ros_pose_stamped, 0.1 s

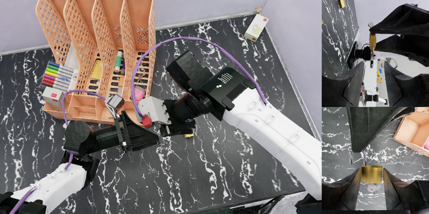R 294 -50 169, -7 62 -78, 100 9 -2, 37. L 276 -5 160, 9 -99 -4, 1 -4 100, 35. Camera 146 -3 753, 34 -6 -94, -20 -98 -1
right_pose: {position: {x: 0.2938, y: -0.0498, z: 0.1691}, orientation: {x: -0.640, y: -0.694, z: -0.215, w: 0.250}}
right_gripper: {position: 0.0369}
left_pose: {position: {x: 0.2759, y: -0.0052, z: 0.1603}, orientation: {x: 0.721, y: 0.037, z: 0.030, w: 0.691}}
left_gripper: {position: 0.0346}

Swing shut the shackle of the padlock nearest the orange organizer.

right_gripper: {position: 0.0000}
left_pose: {position: {x: 0.2798, y: -0.0146, z: 0.1575}, orientation: {x: 0.722, y: 0.043, z: 0.032, w: 0.690}}
left_gripper: {position: 0.0355}
